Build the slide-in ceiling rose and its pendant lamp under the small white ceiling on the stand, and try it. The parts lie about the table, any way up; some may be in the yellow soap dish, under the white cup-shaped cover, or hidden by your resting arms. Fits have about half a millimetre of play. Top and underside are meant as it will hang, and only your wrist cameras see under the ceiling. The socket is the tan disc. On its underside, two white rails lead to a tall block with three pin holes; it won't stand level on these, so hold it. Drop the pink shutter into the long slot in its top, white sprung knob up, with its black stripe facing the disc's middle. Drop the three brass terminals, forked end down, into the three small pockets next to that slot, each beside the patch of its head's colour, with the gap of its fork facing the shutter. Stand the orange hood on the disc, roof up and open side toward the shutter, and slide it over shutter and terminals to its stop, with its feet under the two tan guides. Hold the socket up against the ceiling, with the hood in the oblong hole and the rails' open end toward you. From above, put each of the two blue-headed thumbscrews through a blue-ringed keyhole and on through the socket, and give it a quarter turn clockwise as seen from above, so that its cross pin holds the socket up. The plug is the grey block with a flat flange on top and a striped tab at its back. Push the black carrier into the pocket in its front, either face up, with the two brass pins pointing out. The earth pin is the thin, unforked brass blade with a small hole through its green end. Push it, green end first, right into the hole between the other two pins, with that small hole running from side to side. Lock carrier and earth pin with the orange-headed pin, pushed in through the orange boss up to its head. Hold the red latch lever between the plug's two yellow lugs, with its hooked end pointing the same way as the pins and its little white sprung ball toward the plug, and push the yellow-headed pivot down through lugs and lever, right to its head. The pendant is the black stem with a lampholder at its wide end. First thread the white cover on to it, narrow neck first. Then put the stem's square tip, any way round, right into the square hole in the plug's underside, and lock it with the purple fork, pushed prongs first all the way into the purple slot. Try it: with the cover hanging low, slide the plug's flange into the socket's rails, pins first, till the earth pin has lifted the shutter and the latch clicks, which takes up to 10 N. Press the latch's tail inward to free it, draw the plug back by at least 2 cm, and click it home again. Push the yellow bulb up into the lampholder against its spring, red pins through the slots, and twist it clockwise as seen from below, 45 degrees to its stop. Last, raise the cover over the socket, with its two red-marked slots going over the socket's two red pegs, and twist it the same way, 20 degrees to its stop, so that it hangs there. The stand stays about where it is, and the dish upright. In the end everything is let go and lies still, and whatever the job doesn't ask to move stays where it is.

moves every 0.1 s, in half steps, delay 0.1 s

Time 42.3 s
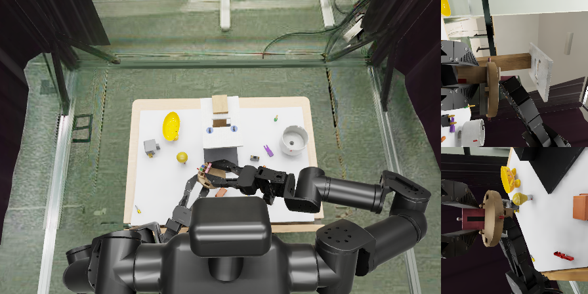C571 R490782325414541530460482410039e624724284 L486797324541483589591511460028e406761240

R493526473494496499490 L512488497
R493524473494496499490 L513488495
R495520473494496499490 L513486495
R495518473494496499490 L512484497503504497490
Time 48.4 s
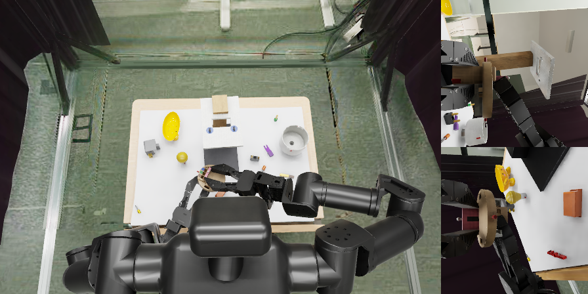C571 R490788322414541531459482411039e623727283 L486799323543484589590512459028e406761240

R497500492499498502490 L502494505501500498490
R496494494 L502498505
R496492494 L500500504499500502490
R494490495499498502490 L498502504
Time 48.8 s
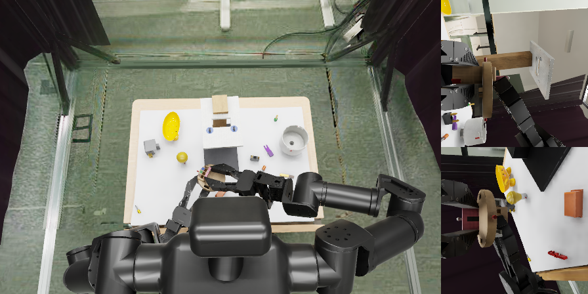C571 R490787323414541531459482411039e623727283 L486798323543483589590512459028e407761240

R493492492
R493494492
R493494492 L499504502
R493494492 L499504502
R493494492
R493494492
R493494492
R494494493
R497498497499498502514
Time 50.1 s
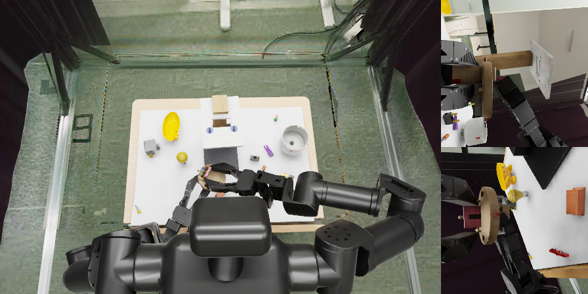C571 R490786322413540529461481410048e624726282 L486798324543484589590512458028e406761240

R537468501498504499500
R542472508487514494500
R544488520481526489500
R538498522478528490500
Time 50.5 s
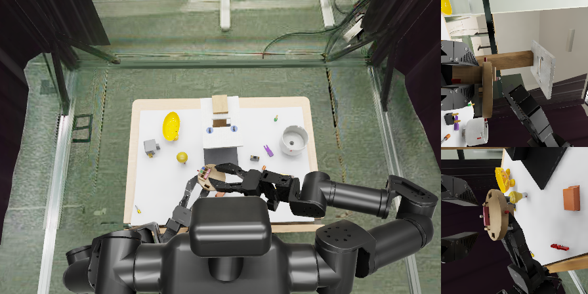C571 R495782322416543532455475414048e627722280 L486799324543484589590512458028e406761240

R533504519476526489500
R532508521476526489500
R530506520476526489500
R534510518475528491500
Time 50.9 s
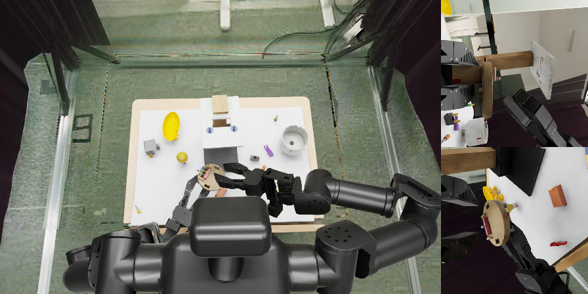C571 R501782324425555537438463430048e629719280 L486799324543484589590512459028e406761240

R532508517475526491500
R533512515475526491500
R532512517476526489500
R532514512475526491500
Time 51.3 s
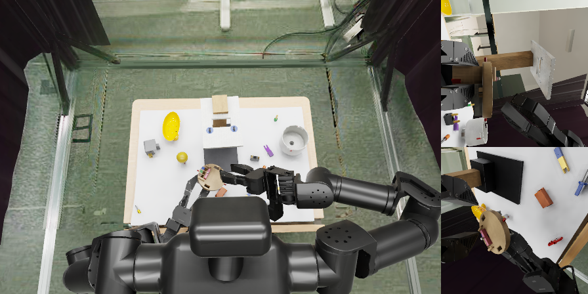C571 R506784325436567538425456451048e629718280 L486799324543484589590512459028e406761240

R529512513475526491500
R531518510474526490500
R530518511474526490500
R533522510474526490500
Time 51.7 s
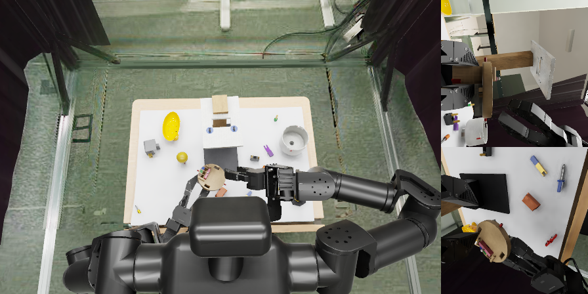C571 R511787325446577534416453474048e628718282 L486799324543484589590512459028e406761240

R531522510475524491500
R531524505474524490500
R531526503474526490500
R531530503474526490500
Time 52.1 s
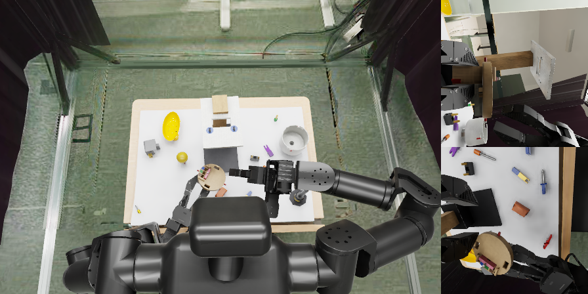C571 R516791325456586526411455498048e627720283 L486799324543484589590512459028e406761240

R530534501471524491500
R529536498472524489500
R531538499472524489500
R529542494472524489500
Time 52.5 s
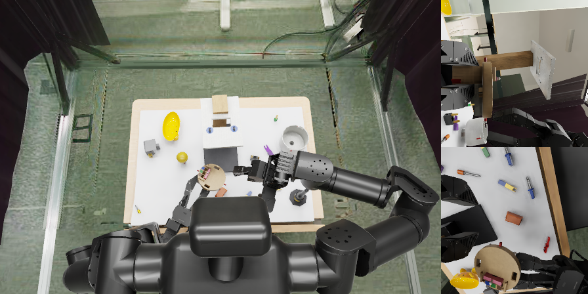C571 R521797324465592515410462522048e625722285 L486799324543484589590512459028e406761240

R531544494473524488500
R528546491470524489500
R528550491470524489500
R528554491473524488500
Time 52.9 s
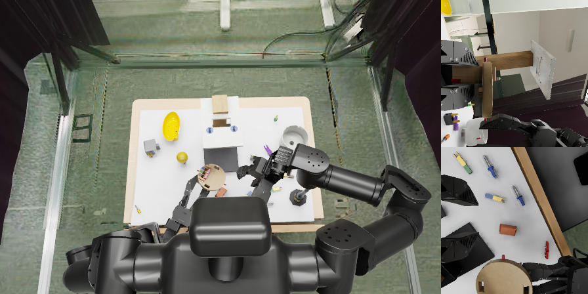C571 R525805322472596500413475543048e622725286 L486799324543484589590512459028e406761240

R527556488474524486500
R526556486474524486500
R522554486476520489500
R519546487480516491500
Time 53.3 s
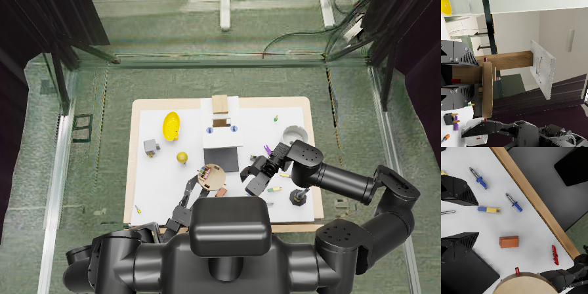C571 R529814320478597487420490560048e619730287 L486799324543484589590512459028e406761240

R515540491488510492500
R510532493495504496500
R508528493
R509524495497502497500
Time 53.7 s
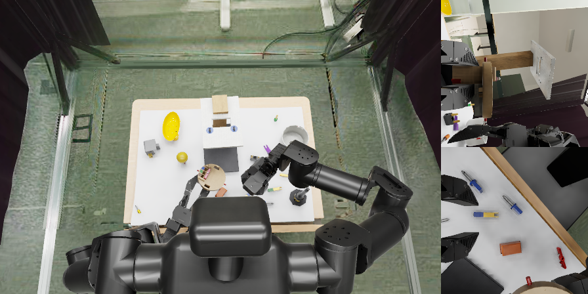C571 R530821319480596482424497565048e616733288 L486799324543484589590512459028e406761240

R507522494
R508520497
R508520497497502497500
R508520497
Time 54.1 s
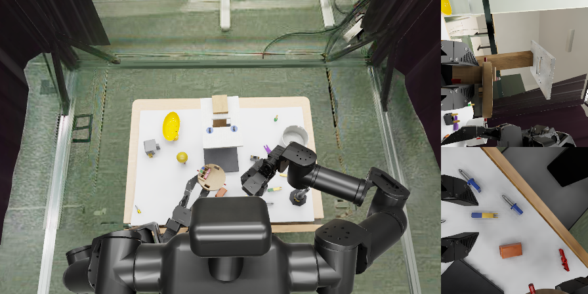C571 R530824318481596481424498565048e615734288 L486799324543484589590512459028e406761240

R508514497
R510510498
R508506497
R508506497
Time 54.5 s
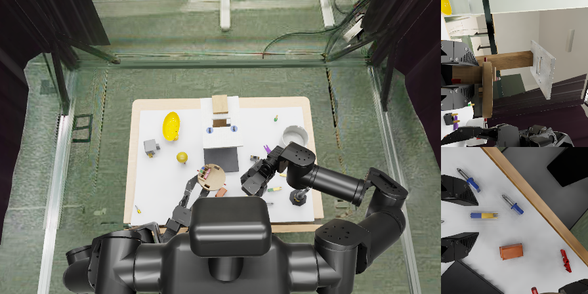C571 R530825318481596481425498566048e615735288 L486799324543484589590512459028e406761240

R507506499
R507506499
R509506500
R509506500
R510504498
R510504498
R509504500
R509506500
R509506500
R509506500
R509506500
R509504500
R507502499
R505502498
R505502498
R505502498
R504502500
hold
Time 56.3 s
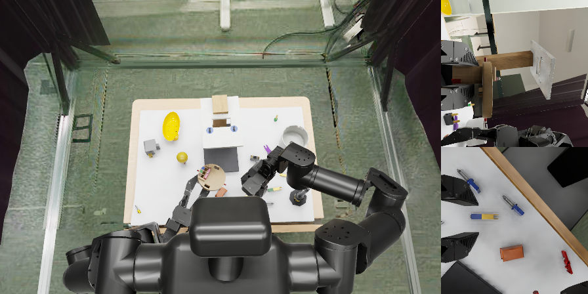C571 R530826318481596480425499566048e615735288 L486799324543484589590512459028e406761240

hold
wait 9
R503512499498500499480
R506524501498502499480
R504528500500502500485
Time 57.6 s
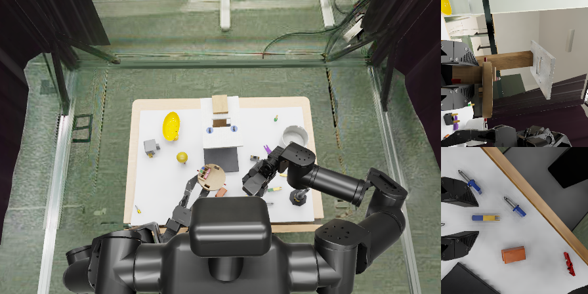C571 R531828318482596480425500566039e615735288 L486799324543484589590512459028e406761240

R501524498500502500494
R499518497
R495516498
R495514498
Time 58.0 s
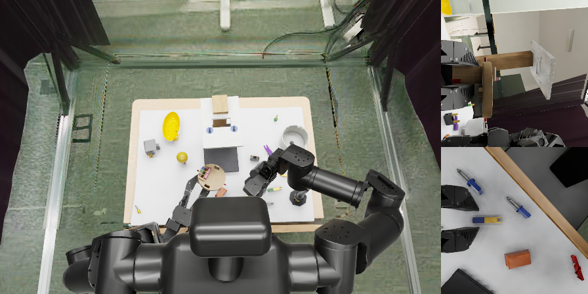C571 R533832318483596480426501567029e614737287 L486799324543484589590512459028e406761240

R493512497
R494512499
R492512499
R495510498
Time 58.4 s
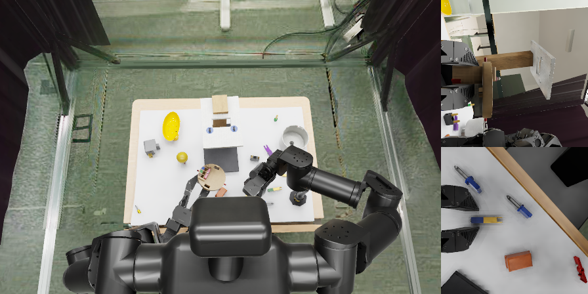C571 R532835318483596480426501567029e613738287 L486799324543484589590512459028e406761240

R495506498
R496502500
R496502500
R496502500
